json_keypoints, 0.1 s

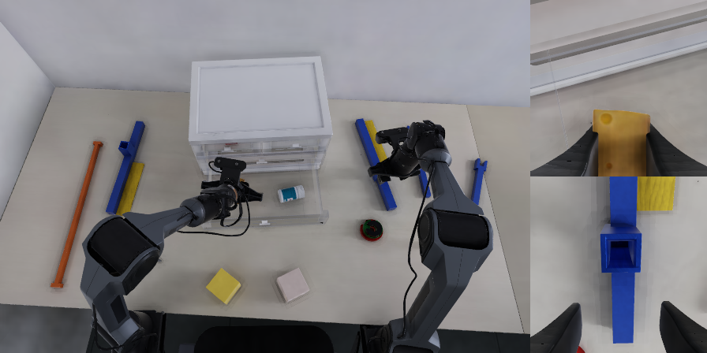R 413 -332 84, 1 0 -100, 25 -97 1, 53. L 378 89 50, 54 -11 -83, -17 -98 1, 25. Camera 10 -6 937, 41 2 -91, 5 -100 0
{"right": {"points": [411.0, -331.3, 203.9, 403.6, -296.2, 83.7, 421.6, -367.1, 84.1]}, "left": {"points": [313.2, 102.1, 149.9, 374.1, 66.8, 50.1, 382.0, 111.5, 49.4]}}

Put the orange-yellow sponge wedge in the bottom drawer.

{"right": {"points": [411.4, -332.4, 206.1, 403.7, -297.3, 86.0, 421.7, -368.0, 86.3]}, "left": {"points": [313.1, 107.3, 145.8, 373.7, 75.2, 45.0, 380.6, 118.6, 44.9]}}
